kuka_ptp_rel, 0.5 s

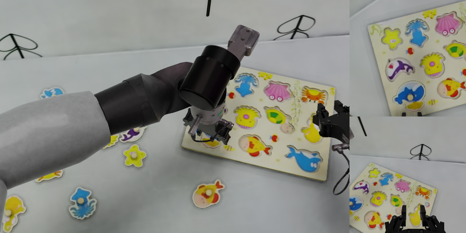R joints -10 34 2 -124 43 54 -14, 462 -256 158, 80 14 -58, 18 -98 1, 25. L joints -74 5 93 -65 -140 52 61, 460 -42 58, 12 -7 -99, -46 -89 0, 21. Camera 115 21 847, 44 0 -90, 0 -100 0

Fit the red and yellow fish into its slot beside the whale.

R: PTP_REL {A1 2.71, A2 7.44, A3 -6.52, A4 0.29, A5 4.30, A6 2.78, A7 4.28}
R: GRIP(23.6)
L: PTP_REL {A1 -0.41, A2 7.44, A3 -1.03, A4 -0.97, A5 16.33, A6 13.71, A7 -16.53}
L: GRIP(20.8)
